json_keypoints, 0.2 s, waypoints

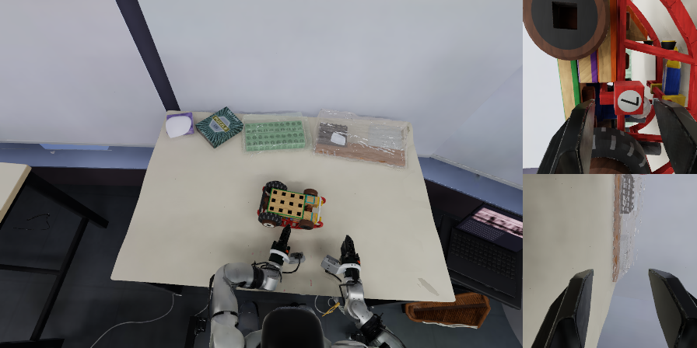R 325 -216 91, 97 -2 -22, 22 -1 97, 40. L 366 -19 71, 94 -33 -3, -3 1 -100, 42. Camera 71 60 1021, 48 2 -88, 4 -100 0
{"right": {"points": [208.3, -214.1, 118.0, 318.6, -215.9, 62.0, 332.0, -216.7, 120.8]}, "left": {"points": [253.0, 21.0, 74.1, 365.4, -18.5, 39.9, 366.9, -19.1, 101.7]}}

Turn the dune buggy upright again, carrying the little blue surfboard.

{"right": {"points": [208.4, -214.1, 118.1, 318.8, -215.8, 62.5, 332.0, -216.7, 120.7]}, "left": {"points": [260.6, 18.7, 69.3, 373.5, -20.7, 36.3, 374.2, -21.4, 98.7]}}
